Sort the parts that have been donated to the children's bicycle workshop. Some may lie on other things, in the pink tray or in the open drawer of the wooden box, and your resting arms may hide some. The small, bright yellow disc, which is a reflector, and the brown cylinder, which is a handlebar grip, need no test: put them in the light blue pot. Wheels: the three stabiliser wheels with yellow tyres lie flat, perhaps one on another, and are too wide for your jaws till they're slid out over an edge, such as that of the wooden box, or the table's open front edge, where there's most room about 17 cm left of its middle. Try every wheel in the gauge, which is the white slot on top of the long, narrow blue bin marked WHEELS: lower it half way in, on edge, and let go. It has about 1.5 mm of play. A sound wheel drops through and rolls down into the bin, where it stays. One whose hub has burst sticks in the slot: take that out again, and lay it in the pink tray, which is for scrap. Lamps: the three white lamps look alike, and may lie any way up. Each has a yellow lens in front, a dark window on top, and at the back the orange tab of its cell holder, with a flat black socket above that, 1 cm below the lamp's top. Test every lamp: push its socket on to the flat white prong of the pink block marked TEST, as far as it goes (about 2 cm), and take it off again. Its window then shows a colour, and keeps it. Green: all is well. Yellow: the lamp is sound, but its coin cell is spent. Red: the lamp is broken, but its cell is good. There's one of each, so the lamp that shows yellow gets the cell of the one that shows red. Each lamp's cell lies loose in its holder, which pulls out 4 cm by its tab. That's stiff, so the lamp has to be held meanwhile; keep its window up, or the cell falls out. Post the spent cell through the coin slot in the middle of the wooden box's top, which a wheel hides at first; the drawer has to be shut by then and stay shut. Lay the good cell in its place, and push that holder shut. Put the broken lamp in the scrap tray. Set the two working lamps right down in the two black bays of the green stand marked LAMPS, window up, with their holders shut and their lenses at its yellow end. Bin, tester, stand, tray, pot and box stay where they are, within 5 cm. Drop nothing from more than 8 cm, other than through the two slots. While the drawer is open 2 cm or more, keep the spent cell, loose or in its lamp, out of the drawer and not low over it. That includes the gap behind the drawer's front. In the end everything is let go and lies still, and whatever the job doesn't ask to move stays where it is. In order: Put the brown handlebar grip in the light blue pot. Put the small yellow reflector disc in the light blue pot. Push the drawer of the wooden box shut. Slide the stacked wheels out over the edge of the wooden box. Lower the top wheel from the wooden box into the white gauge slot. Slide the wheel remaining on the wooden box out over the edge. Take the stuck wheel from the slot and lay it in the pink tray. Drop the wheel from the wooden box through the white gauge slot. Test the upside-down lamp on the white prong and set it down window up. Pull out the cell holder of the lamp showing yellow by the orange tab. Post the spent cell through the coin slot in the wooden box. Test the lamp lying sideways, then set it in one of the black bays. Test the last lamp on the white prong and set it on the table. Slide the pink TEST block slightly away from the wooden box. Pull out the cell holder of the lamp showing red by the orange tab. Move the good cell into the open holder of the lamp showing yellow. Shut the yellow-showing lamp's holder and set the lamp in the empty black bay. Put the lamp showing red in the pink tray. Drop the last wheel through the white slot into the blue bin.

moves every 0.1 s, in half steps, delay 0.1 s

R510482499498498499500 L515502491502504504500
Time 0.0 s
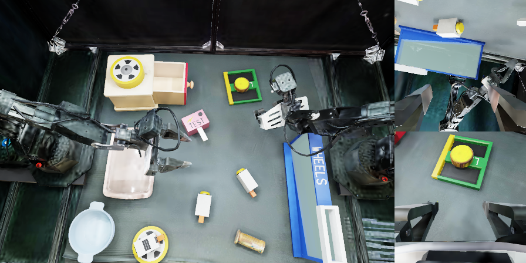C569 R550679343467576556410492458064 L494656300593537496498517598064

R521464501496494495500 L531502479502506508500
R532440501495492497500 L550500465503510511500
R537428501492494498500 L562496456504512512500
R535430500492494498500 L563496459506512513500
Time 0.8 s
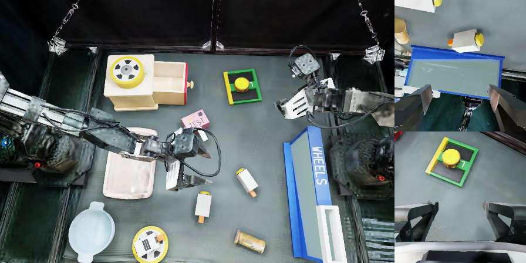C569 R562662343470582548414498449064 L509660288584553487507513599064

R513436501495496501500 L543490461505510508500
R521428501494492499500 L550492453505512510500
R529414502494490499500 L558494444506514513500
R518436502496494502500 L542490458505510508500
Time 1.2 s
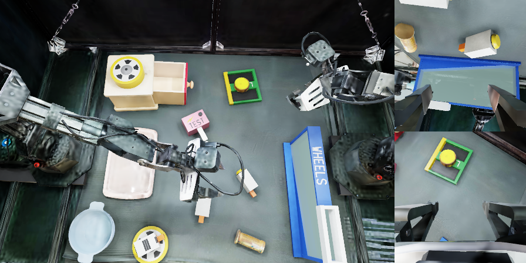C569 R568652343471585544417500445064 L516663280578561483513510599064

R516436500496494502500 L538490457507512507500
R521428501496490500500 L545492450508514510500
R531416503494490499500 L548494440509516512500
R518436504497494501500 L534488455506512506500
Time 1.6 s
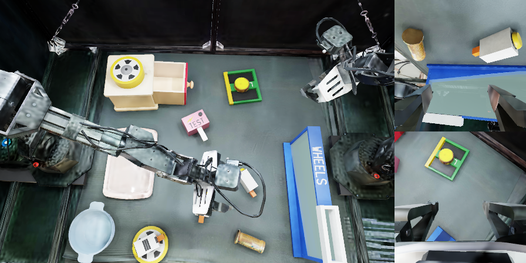C569 R574642343472588539419500441064 L523665272570569481520507598064

R515438502497494501500 L532488452506514509500
R521430501497490498500 L538492441509516512500
R524428503496492500500 L538494441509516512500
R521432504497494501500 L531496430511518513500
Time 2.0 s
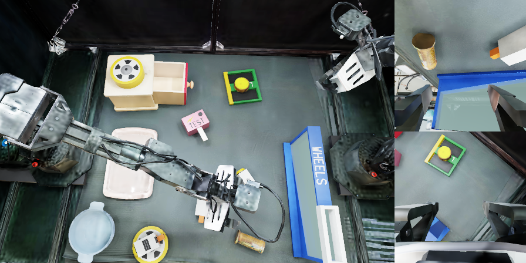C569 R579633343473590534422501438064 L528669263561576479527504596064

R518438502497492501500 L529498429512520515500
R512448500499492502500 L526492438510518511500
R508460502 L518492443510518511500
R502468501501496503500 L515492446508516510500
